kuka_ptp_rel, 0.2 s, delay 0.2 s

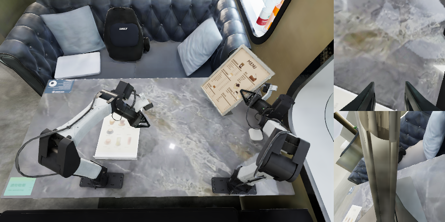R joints -28 89 42 32 -61 32, 401 -353 199, 82 56 -13, 33 -63 -71, 8. L joints -22 85 66 -58 35 25, 241 109 152, -4 -61 -79, -78 -48 41, 37. Camera -120 -12 900, 50 3 -87, 4 -100 -1

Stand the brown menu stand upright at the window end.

R: PTP_REL {A1 -2.99, A2 -0.73, A3 -0.73, A4 -0.80, A5 3.39, A6 -4.69}
R: GRIP(0.5)
L: PTP_REL {A1 -2.04, A2 -1.92, A3 -1.73, A4 -3.60, A5 -5.91, A6 3.59}
L: GRIP(36.5)
